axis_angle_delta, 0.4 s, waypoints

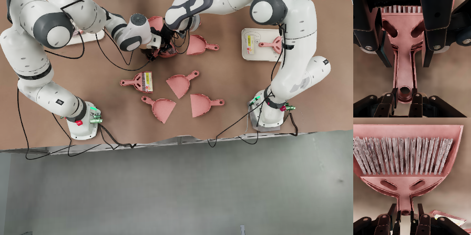R 349 85 52, -33 50 -80, -84 -55 0, 38. L 320 142 16, 0 0 -100, -85 -53 0, 24. Camera -315 8 1161, 22 -1 -98, -7 -100 -1

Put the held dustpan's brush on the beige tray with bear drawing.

right position: 0.1 0.8 -1.7; rotation: -0.56 -0.55 -0.62 0.6; gripper: 3.8
left position: 0.0 0.0 0.0; rotation: 0.52 0.72 0.45 0.1; gripper: 0.0
